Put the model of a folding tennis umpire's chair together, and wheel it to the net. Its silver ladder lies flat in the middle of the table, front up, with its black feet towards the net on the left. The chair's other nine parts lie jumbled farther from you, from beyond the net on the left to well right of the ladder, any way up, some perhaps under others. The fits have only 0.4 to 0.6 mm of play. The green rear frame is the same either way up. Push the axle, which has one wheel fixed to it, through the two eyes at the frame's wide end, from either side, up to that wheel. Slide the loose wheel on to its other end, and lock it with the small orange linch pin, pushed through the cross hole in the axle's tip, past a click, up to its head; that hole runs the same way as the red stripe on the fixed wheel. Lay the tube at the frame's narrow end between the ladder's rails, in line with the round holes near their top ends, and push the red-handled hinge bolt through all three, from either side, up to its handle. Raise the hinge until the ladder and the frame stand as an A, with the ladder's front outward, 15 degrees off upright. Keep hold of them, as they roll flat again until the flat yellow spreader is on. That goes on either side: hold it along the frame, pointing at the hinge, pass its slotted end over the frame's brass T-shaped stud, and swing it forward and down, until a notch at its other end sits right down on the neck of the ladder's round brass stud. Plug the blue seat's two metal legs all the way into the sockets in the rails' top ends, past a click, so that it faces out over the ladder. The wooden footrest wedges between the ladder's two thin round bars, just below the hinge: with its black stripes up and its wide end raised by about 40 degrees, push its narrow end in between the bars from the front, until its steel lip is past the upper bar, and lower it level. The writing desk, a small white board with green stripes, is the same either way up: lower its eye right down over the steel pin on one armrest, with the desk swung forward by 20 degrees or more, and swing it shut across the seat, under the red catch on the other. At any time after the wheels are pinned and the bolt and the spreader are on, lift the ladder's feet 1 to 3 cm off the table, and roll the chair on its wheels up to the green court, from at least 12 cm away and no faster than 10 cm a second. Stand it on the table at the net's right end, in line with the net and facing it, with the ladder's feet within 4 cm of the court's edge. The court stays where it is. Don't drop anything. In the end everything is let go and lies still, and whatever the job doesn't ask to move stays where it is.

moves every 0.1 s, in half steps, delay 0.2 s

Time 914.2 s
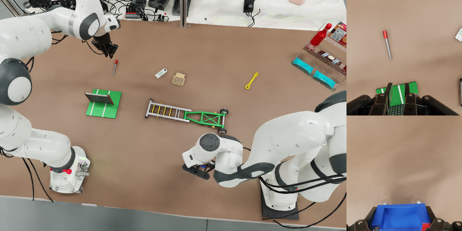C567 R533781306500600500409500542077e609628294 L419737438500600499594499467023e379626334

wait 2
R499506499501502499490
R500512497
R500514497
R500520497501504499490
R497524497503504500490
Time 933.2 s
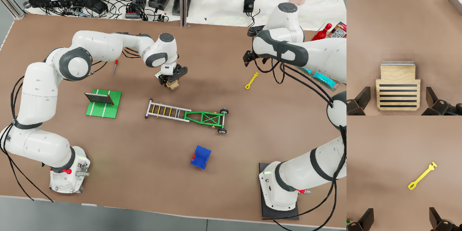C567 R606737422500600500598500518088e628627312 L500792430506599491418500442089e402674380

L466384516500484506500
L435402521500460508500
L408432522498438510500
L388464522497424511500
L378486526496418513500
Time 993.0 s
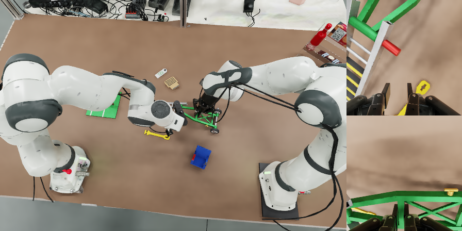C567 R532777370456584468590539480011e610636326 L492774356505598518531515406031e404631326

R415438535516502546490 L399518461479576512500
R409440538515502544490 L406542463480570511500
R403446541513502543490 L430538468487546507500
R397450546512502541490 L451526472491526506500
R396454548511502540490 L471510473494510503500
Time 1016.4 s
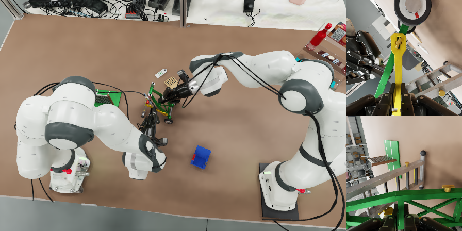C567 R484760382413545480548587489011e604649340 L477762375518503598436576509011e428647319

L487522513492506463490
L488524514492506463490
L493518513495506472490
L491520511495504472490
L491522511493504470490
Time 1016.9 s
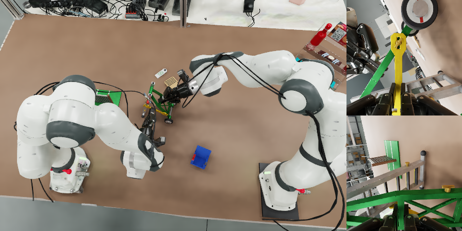C567 R484760382413545480548587489011e604649340 L475765376519506598453588504011e429647320

L493520510496502473490
L493520510496502473490
L493522510496502470490
L494520511498502474490
L496516510499502482490
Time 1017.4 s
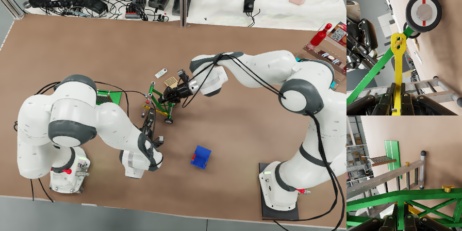C567 R484760382413545480548587489011e604649340 L474767376520507598465594501011e429648321

L497512511500502486490
L497510511502502490490
L497510511502502490490
L498508510503502492490
L498506510503502494490
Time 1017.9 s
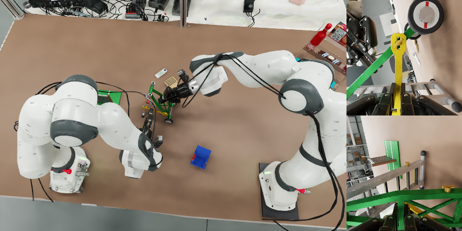C567 R484760382413545480548587489011e604649340 L473769376521507598472596499011e430649321

L497506508
L497504508
L497502506
L497502506
L497502506
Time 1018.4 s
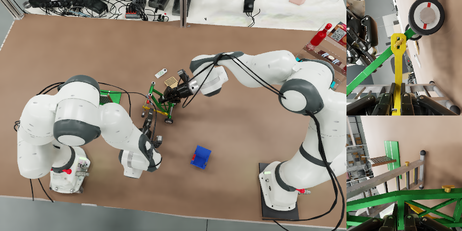C567 R484760383413545480548587489011e605649340 L473769376522506597475597500011e431650322

L497502506
L497506506497496494490
L497508506495494486490
L497512506493494484490
L499510504493494484490
L499510504495494486490
L500510506495494486490
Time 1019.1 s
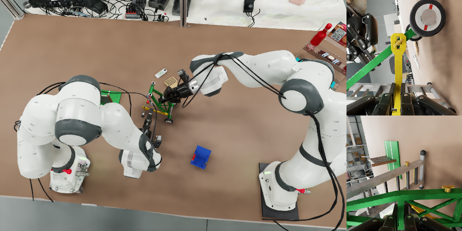C567 R484760383413545480548587489011e605649340 L473771376522506597481598498011e432651322

L500510506496494484490
L500510506497494486490
L500508506497496486490
L500508506497496486490
L500508506497496486490
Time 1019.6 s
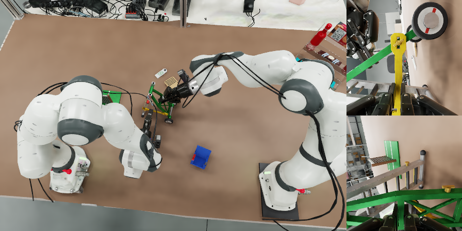C567 R484760382413545480548587489011e604649340 L473772376522507597490599495011e432652323

L500510506497496486490
L500508506497496486490
L500508506497496486490
L500510506497496489490
L500510506499496490490
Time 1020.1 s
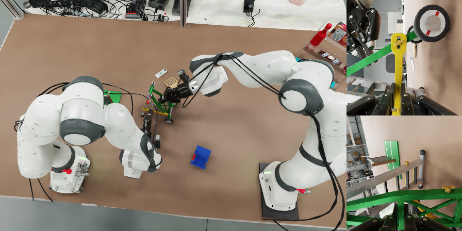C567 R484760382413545480548587489011e604649340 L473774376523507597497600494011e433653323

L500510506497496491490
L500510506497496491490
L500510506496494493490
L500510506497494494490
L500510506497494494490
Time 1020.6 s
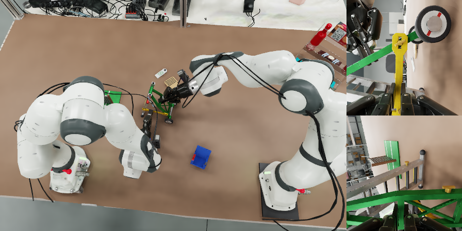C567 R484760382413545480548587489011e604649340 L473774376523506597499600494012e434653323

L500510506497494494490
L500504503499496496514
L500500500500500500513
L500500500500500500513
L500502497500500503505
R503500506 L492500469
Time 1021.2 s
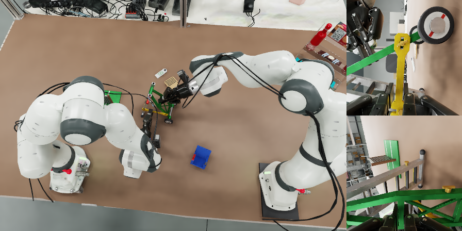C567 R484760382413545480548587489011e604649340 L473773377523506597500600494022e434653323

R504500507 L487498440
R504500507 L480498416
R504500507 L472496399
R504500507 L465468415494500508500
R504500507 L459442437488500511500
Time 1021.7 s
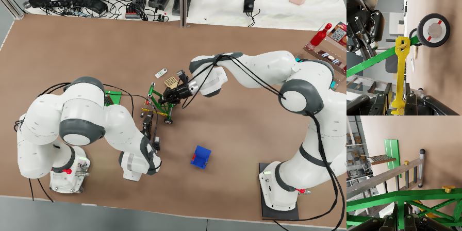C567 R484760381413545480548587489011e604649340 L473773374523506597501600493025e434653323

R504502510 L454400486478500518500
R505504511503502500490 L451364525470500524500
R504504510 L448336556461500529500
R504504510 L445316570458502529500
R504504510 L458304583451506527500
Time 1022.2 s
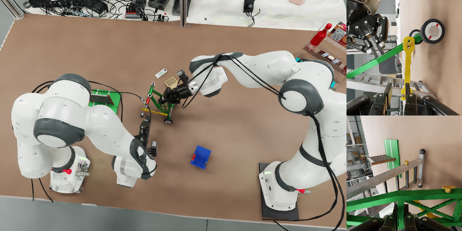C567 R484760381413545480548587489011e604649340 L469767365523519595493598482025e420641318

R504504510 L477288592447510523500
R504504510 L498288599443514519500
R504504510 L511304595439518517500
R504504510 L516360582432526521500
R503502509 L521416577423530530500
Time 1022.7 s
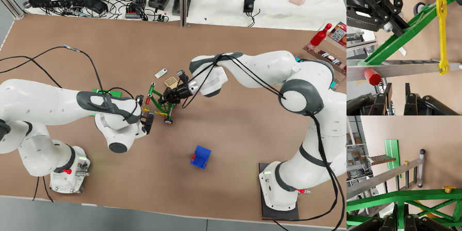C567 R484760381413545480548587489011e604649340 L462745385513555583472582450025e378623311

R503502509 L534458578420532530500
R503502509 L541480566432530524500e530496566
R503502509 L552488572429532524500e558496583
R503502509 L557494556443530516500e564496575
R503502509 L564506566439530517500e595500584
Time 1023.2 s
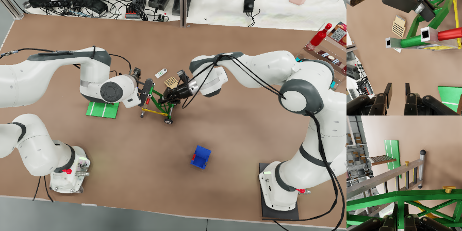C567 R484760382413545480548587490011e604649340 L459730398509581558458556429025e363624309

R503502509 L567516575433532520500
R503502509 L576530585429536516500
R503502509 L589540595426540510500
R503502509 L601560602428542495500
R503502509 L610576605432542482500
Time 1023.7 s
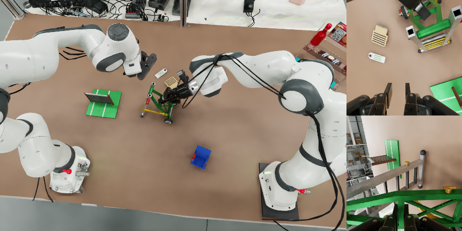C567 R484760382413545480548587490011e604649340 L462731411506598518443518420025e376625323

R503502509 L616598605438540468500
R503502509 L616614602443538458500
R501502507 L616628585451532455500
R501502507 L619636571458528457500
R501502507 L618640556465524458500
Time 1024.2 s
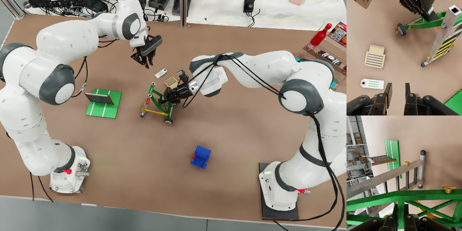C567 R484760382413545480548587490011e604649340 L472746428519595474429495429025e404640346

R501502507 L618638547470522460500
R501502507 L617634529474520464500
R501502507 L614632515478516466500
R501502507 L595588506486512474500
R501502507 L576544501492510480500
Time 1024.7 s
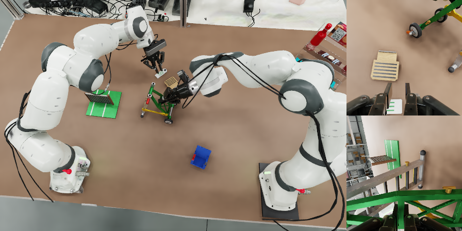C567 R484760382413545480548587490011e604649340 L484774437532582452422495438025e413667370

R501502507 L558504502496508484500
R501502507 L548480501499506487500
R501502507 L542474498499504487500
R501502507 L538480494499504490500
R501502507 L531490492499504490500
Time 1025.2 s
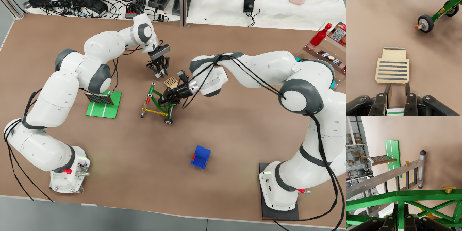C567 R484760382413545480548587490011e604649340 L491784438535578448419497441025e415682377

R501502507 L520500495500502494500
R501502507 L510506496
R501502507 L503506497
R501502507
R501502507
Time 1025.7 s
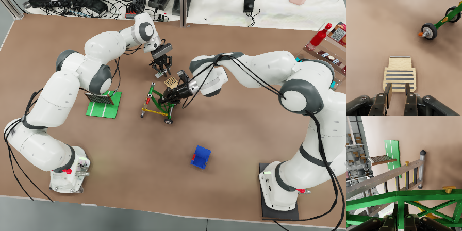C567 R484760382413545480548587490011e604649340 L495782437538575446419500442025e415684377

R501502507
R501502507
R501502507 L500500500501500501540
R501502507 L499500501501500501540
R501502507 L499500501501500501540
R501502507 L497500503501500501540
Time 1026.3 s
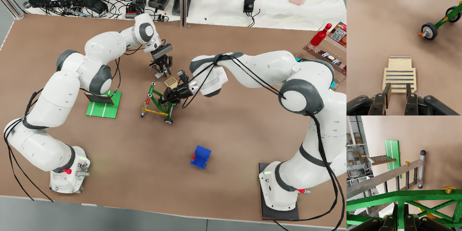C567 R484760382413545480548587490011e604649340 L495782437538575446418500442032e415684377

R501502507 L497500503501500501540
R501502507 L497500503501500501536
R501502507 L497500503501500501527
R501502507 L497500500500500500519
R501502507 L497500500500500500510
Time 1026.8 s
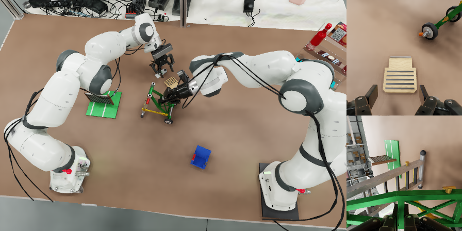C567 R484760382413545480548587490011e604649340 L495782437538575447418500442074e415684377

R501502507
R501502507
R501502507
R501502507
R501502507
R501502507
R501502507
R501502507
R501502507
R501502507
R501502507
R501502507
R501502507 L506514489
R501502507 L512526480
R501502507 L515528478
R501502507 L517530475499498499500
